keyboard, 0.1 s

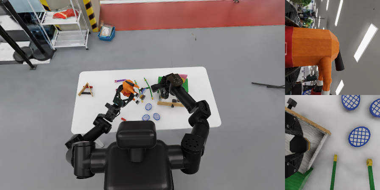R 178 1214 645, -3 100 -1, -42 0 91, 35. L -82 1014 618, 56 -40 73, 79 0 -61, 72. Camera 1280, 0 88 47, 100 0 0

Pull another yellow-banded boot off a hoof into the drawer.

R> f1 x35 L> x41
